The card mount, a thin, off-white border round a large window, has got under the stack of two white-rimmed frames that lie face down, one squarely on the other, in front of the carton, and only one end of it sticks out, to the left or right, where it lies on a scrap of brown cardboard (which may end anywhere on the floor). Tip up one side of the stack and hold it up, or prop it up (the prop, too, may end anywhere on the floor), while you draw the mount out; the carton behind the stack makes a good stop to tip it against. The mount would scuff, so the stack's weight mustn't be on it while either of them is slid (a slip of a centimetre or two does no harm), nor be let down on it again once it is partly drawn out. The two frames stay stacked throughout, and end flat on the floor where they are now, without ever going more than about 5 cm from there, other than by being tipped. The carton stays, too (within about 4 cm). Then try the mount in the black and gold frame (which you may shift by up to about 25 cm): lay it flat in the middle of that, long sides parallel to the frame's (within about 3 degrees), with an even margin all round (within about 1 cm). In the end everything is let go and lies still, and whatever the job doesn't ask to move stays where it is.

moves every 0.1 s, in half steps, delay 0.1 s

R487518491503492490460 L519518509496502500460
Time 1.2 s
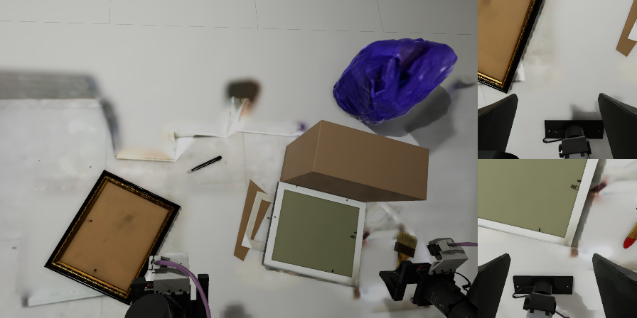C576 R624652213497589545600502503087 L487649209498588548600501502087

R475534484505482482460 L537534520490506501460
R456552467508470468460 L564558534484510503476
R449556457513464457460 L575574545480510503500
R447564449515462451461 L583584547478508505500
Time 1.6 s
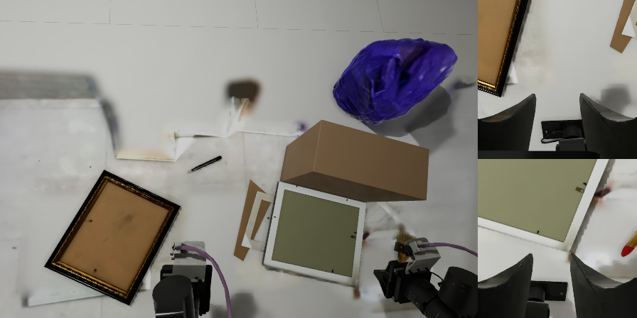C576 R618660212499589546599493516029 L495655213501591542600501496046

R457568451515464447482 L583586549476506504500
R463570456515466445500 L583582549478506505500
R464570460515466445500 L583582549478508505500
R466568464517468445500 L585580549480508505500
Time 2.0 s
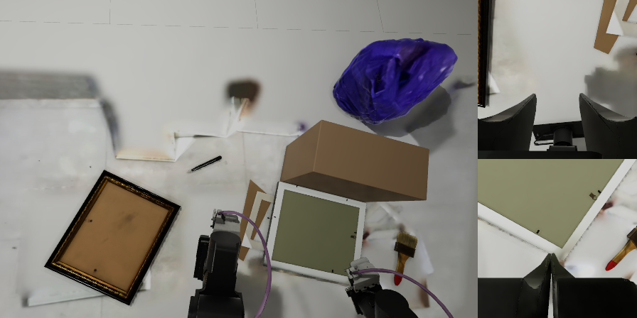C576 R605674203507584553585467541000 L510670220502596527599502487046

R466564466521470447500 L589576554482508503500
R464562468523472449500 L590568562486510503500
R462560470527472452500 L590566564488510501500
R460562473527472454500 L590568560486510501500
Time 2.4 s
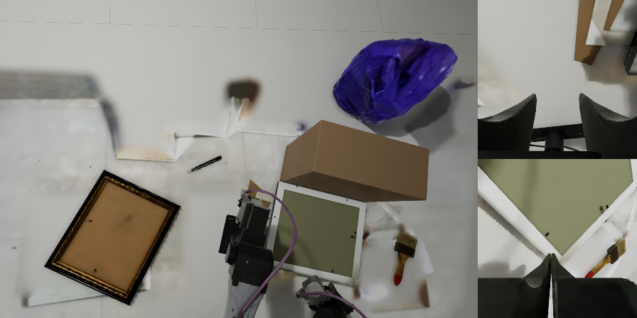C576 R595689195514578561558444559000 L525686228500599512598502479046

R458564473527470454500 L591570554484510501500
R457566477527470456500 L583570547486510499500
R455568479527470460500 L574572541488510499500
R470570494524480471500 L552568527492506498500
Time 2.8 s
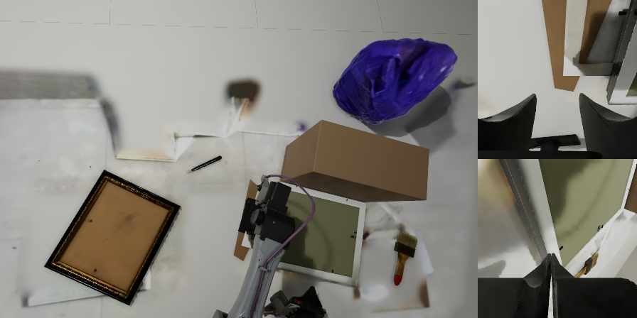C576 R586703189518569571525427564000 L538700236498600502596503472046

R486570507519488481500 L537568520496504496500
R503566518515496491500 L523554511
R511564523511498491500 L514550503
R515546523507498490500 L508544495
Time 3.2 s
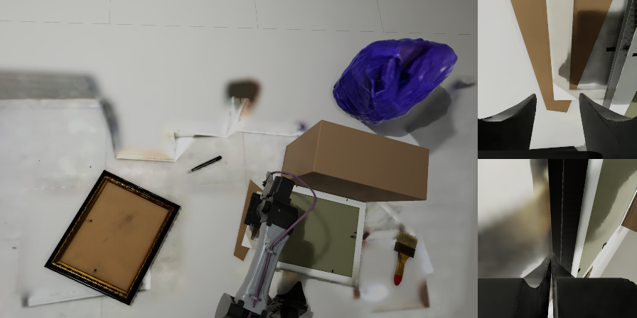C576 R582718189516562576515422561000 L543710239497600500595502470046

R519530521505500490500 L508534493
R517512523504500492500 L510520497
R517512521500502494500 L510512497
R519510521498502494500 L512506499
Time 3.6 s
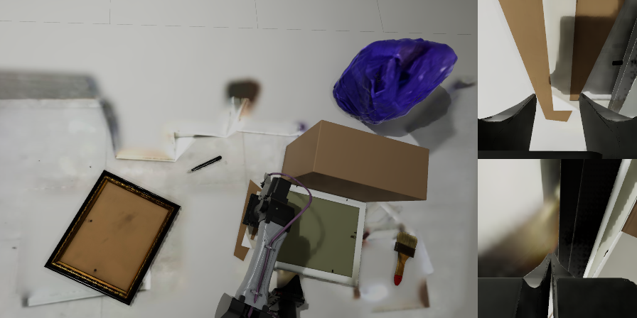C576 R582722193517559579513419557000 L543715239497600498595503470046

R517512521496500496500 L510506499
R515510519494500496500 L510506499
R517508519494500498500 L510506497
R515508519494504498500 L510506499
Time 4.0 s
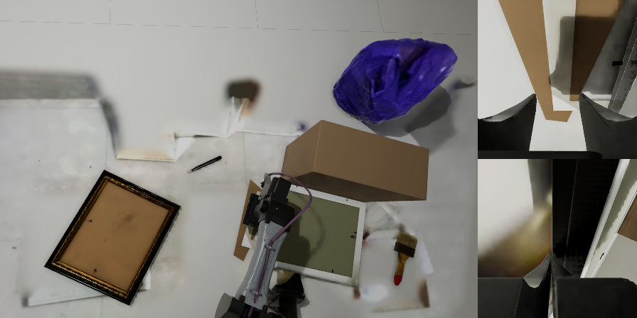C576 R583722196517558580510418557000 L543715239497600498595503470046

R515508519496506498500 L510504499
R515508517496508500500 L512504499
R515508517496508500500 L512502499
R515508517498508500500 L512502499
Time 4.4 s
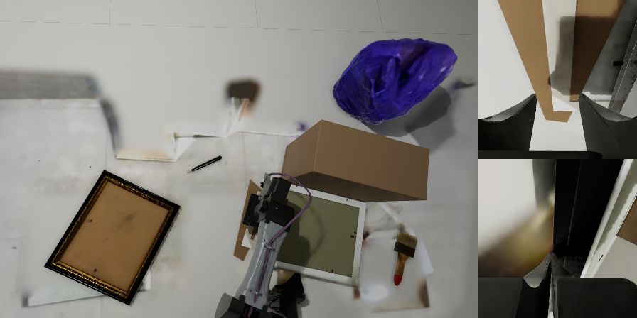C576 R583722196516559580509419558000 L543715239497600498595503470046

R515508517498508500500 L512504499
R515508517498508500500 L512502499
R515508517498508500500 L512502499
R515508517498508500500 L512504499
R517508517498508500500 L512504499
R517508517498508500500 L512504499
R517508517498508500500 L512504499
R517508517498508500500 L512504499
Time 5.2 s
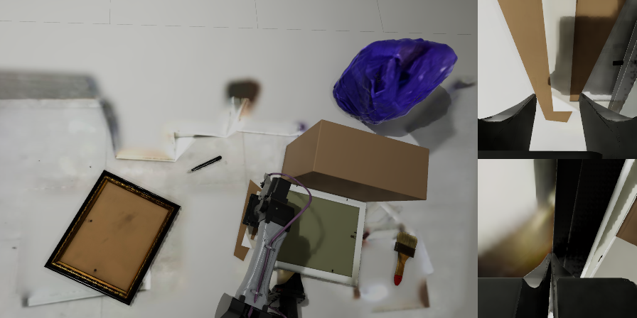C576 R583722196515559579508419558000 L543715239497600498595502470046

R517508517498510500500 L510502499
R517508517498510500500 L506502498
R515508517498510502500
R515508517498510502500
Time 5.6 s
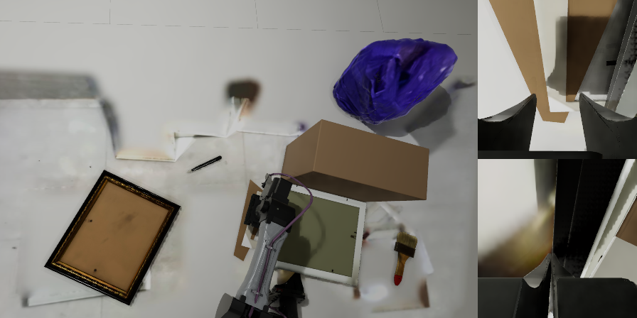C576 R583722196515559580508419558000 L544715238498600498595501470046

R517508517498510500500
R509510517498510500514 L498514500500498500500
R503514518498510502507 L496528502500496500500
R503510518500510500510 L492532498
R500500500500500500509 L500500500500500500500
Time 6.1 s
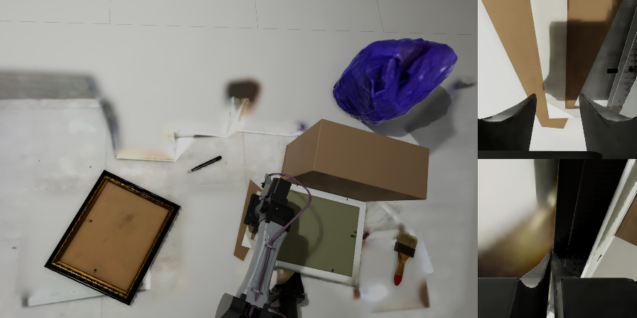C576 R583722196516558580508419558002 L544718239499600499596501471046

R500500500500500500508 L500500500
R502510504500502502507 L500498504
R502512504498502502506
R502512504498502502506
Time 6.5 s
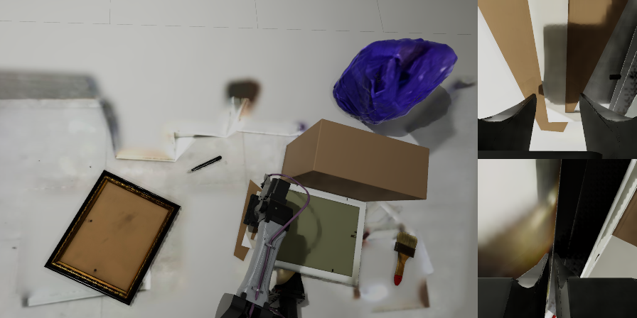C576 R583722196516557581506418557005 L544719239499600498596501471046

R502512504498502502506
R502512504498502502506
R502512504496502502506
R502512504496502502506
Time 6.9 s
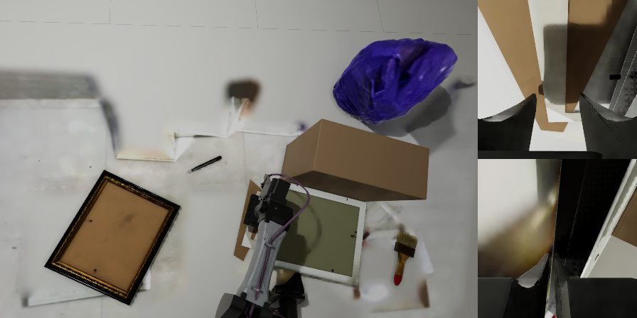C576 R583722196516556581506418556005 L544719239499600498596501471046

R502512504496502502506
R502512504496502502506
R503516510494508504500 L498502502
R505520516492514507500 L498508502500498500500
R503518514494514508507 L496514500
R503516514496514508507 L494518498
R503514514498512506512 L492522494498496502500
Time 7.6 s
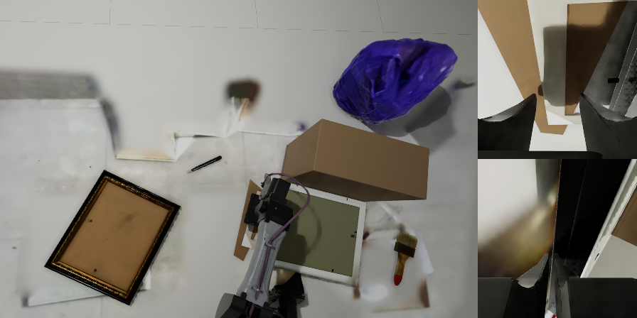C576 R583722196517556581506417556005 L545720239499600500596500471046

R503512514498512506512 L493524492
R503512514498512506515 L493516492
R503512512498510506512 L493514492
R503512510498510506514 L493512492
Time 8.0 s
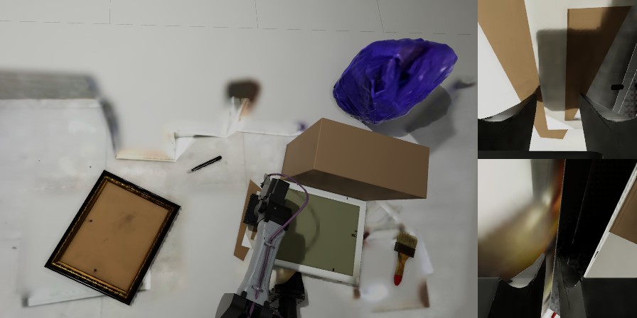C576 R583721197518554582506416554013 L545721239500600500596500471046

R503512510498510506512 L493514492
R503512508500510506514 L493512492
R503512508498510506511 L493512492
R504512506498508506513 L493512492
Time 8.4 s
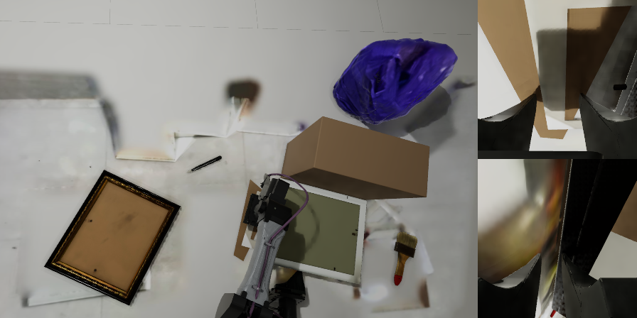C576 R583720197518552584506415552022 L545721239500600500596500471046

R504514506498508506511 L493512492
R504512506498508506513 L493512492
R504514504498508506511 L493512492
R504514504498508506513 L493512492496496502466
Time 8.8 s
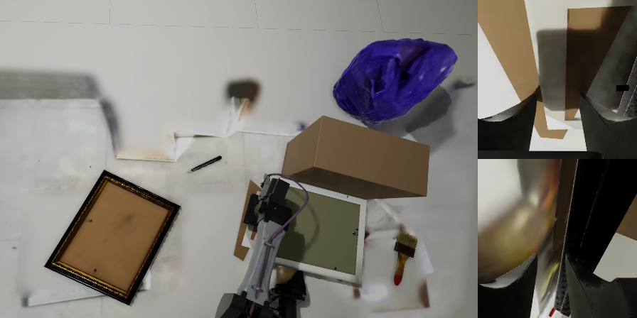C576 R583719197519549585506413549031 L545721239500600500596500471046

R504514504498508506511 L493512492496496502466
R504514504498508506512 L493512492496498504480
R504514504496508506510 L490512493496498504488
R504516504494508506508 L490512493496498504488
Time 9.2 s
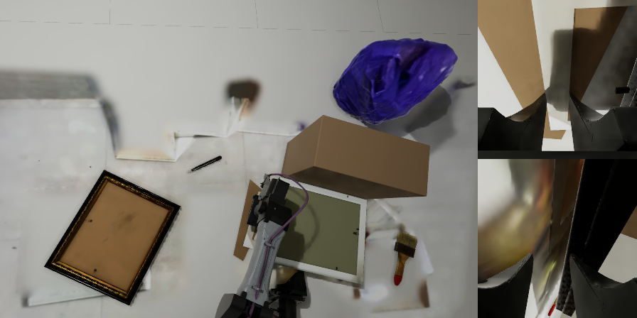C576 R583718197519546586506411546040 L545721239500600500596500471024

R504518504492506507506 L490512493496498504488
R502518504492506507506 L490512493
R504518504492506507506 L490512493
R504518504492506507506 L490512493
R504518504492506507506 L490512493
R504518504492506507506 L492512494
R504518504492506507505 L492512494
R504518504492506507505 L492512494
R504518504492506507505 L492512494
R504518504492506507505 L492512494
R504518504492506507505 L492512494
R504518504492506507505 L492512494
R504518504492506507505 L492512494
R504520504492506507505 L492512494
R504518504492506507505 L489502487
R504518506492506507505 L485490481
R504518506492506507505 L470488470
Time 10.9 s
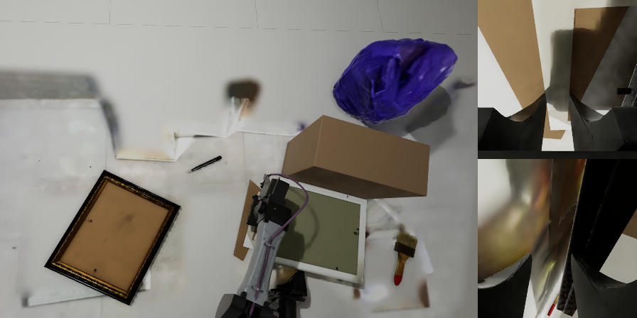C576 R583717197519546587506411546041 L545721239500600500596500472024

R504518506492506507505 L458484463
R505520508492506507505 L432482468
R505520508492506507505 L413480477
R505520508492506505505 L392480497
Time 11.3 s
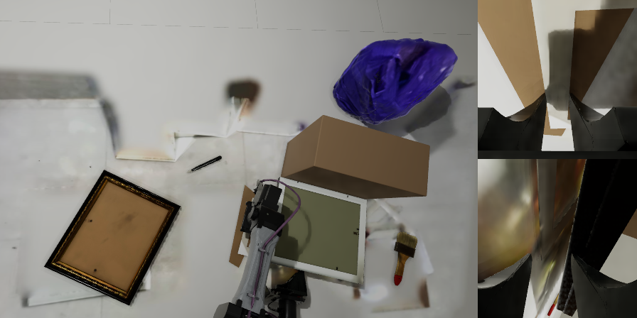C576 R583717197519546587506411546041 L538721233500600496597499474024

R505520508492508505505 L379478516504506502490
R505520508492508505505 L372478530506508502490
R505520508492508507505 L368478536508510502490
R505520508492508507505 L367478538508512502490
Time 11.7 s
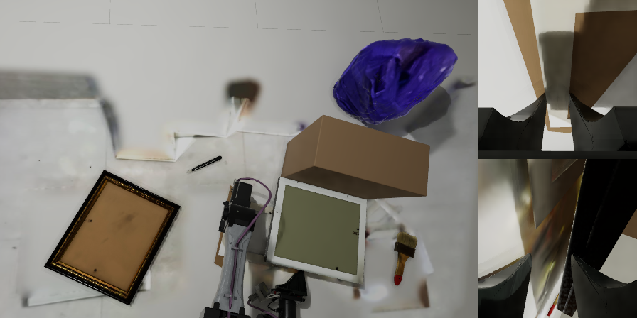C576 R583717198519546587506411545041 L519721233500600494597498477024

R505520508492508505505 L369476540508512502490
R505520508492506507505 L393472541508514500490
R505518508492508507505 L413466545510514501490
R505520508492508505505 L441462542512514501490
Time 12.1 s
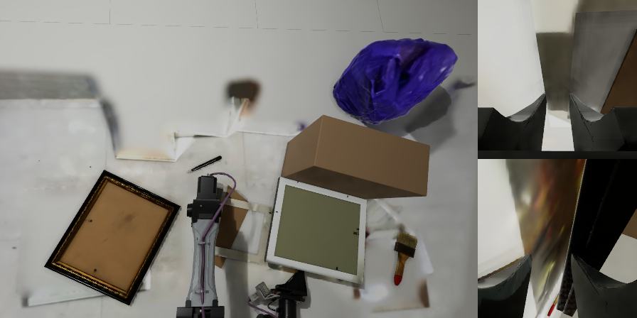C576 R583717198519546587506411545041 L498721237500600493598498478024

R505520508492508507505 L459458540514512501490
R505520508492508507505 L478464533512510501490
R505520508492508507505 L488470527510510501490
R505520508492508507505 L495476524510508501490
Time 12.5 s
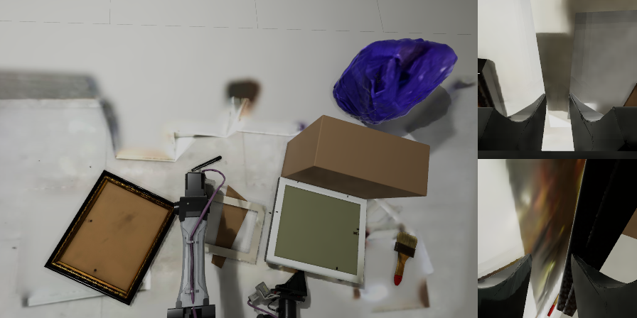C576 R583717198519546587506411545041 L492719239501600495597498475024

R505520508492508505505 L495476522510506503490
R505520508492508505505 L495476522510506503490
R505518508492508507505 L495476520508504502490
R505520508492508507505 L497476520508504500490
R505520508492508507505 L497476522510504501490
R505520508492508505505 L497476522510504501490
R505520508492508505505 L495474522510504503490
R505520508492508507505 L495474520510504503490
R505520508492508507505 L495474522510504503490
R505520508492508505505 L497474520508504500490
R505520510488508507505 L489448515508502502490
R505520512483508509505 L481422515506498502490
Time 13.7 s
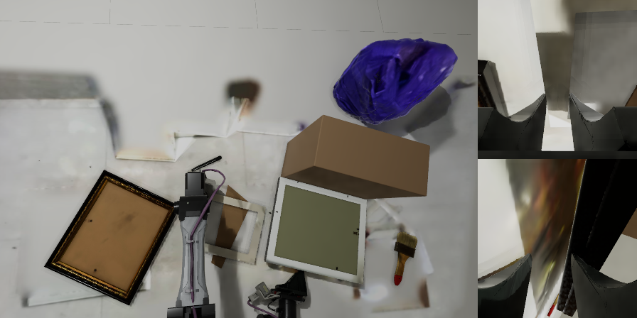C576 R583717198519546587506411545041 L492719239501600494597498474024

R505522512477508511505 L446412501508484504490
R505522510469508512505 L413416489512468505490
R503524508463508514505 L386436463512456505490
R504526506459508513505 L377440452516448507490
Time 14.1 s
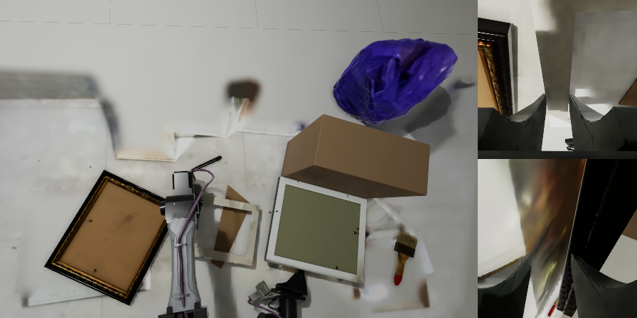C576 R583718198519551584507414551041 L484713235502599489599497485024

R504528502457506515505 L381442442516446507490
R502528498453506515505 L385448445515444509490
R502530496451504515505 L387454441513442509490
R500530494451504515506 L388458439513442509490
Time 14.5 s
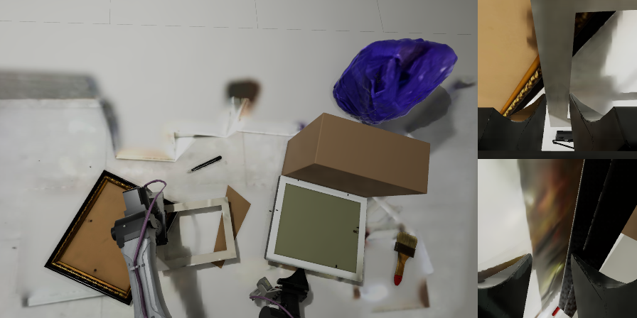C576 R583718198518566573512425565041 L463710223504599490598498517024

R500530494451504513506 L387458443511438509490
R500532494451502513506 L387456447511436511490
R502530498463502510495 L391456455511434511490
R504530500476500506500 L390456467511434513490
